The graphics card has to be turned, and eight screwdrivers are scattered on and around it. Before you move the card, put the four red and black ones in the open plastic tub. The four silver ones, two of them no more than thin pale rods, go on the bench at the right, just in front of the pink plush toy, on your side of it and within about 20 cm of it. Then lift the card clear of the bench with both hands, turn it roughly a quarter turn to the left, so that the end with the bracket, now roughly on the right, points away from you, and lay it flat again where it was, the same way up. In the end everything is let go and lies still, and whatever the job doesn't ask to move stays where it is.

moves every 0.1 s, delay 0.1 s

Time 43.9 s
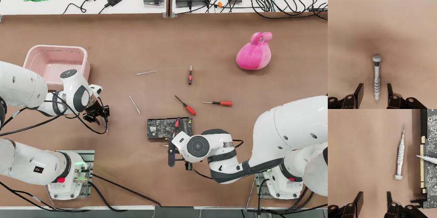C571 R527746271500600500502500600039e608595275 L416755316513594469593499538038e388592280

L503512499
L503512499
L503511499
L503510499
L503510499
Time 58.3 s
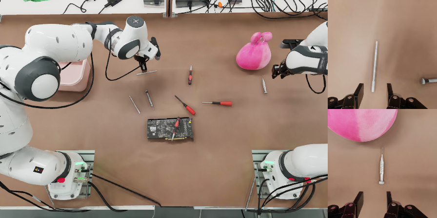C571 R643723367498600500600502502039e641587270 L467743393498600500528501404038e402616315

R503501505 L511508507500506498500
R500501505 L510503504501504499500
R500501505 L508499504501503499500
R500501505 L506499504501503499500
R501502503 L505499504
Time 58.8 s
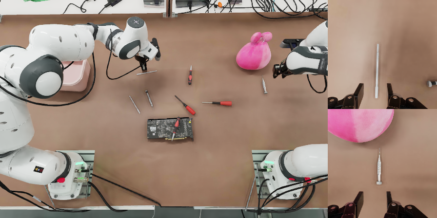C571 R645723368500600500600500501039e642587271 L468747395499600500522500402038e402619318

R501503502 L504500503
R500503501 L503501502
R500502501 L503502501
L502502501
L501502500
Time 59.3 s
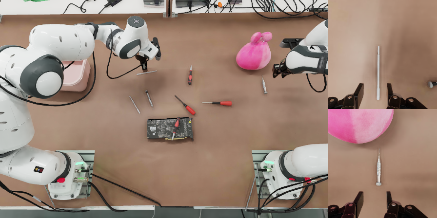C571 R645723368500600500600500501039e642587272 L469746396500600500520500402038e402620318

L500501500
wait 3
L500503500
L501507499
L503517498
L504527497500498500500
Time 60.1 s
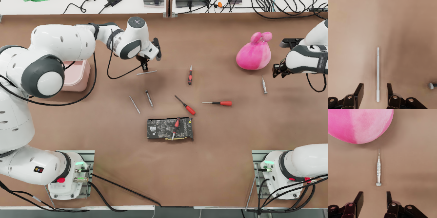C571 R645723369500600499600500501039e642587272 L470748396500600500519500402038e403621319

L503531498
L501531500
L500525501
L500518502500497501500
L500512503501497501500
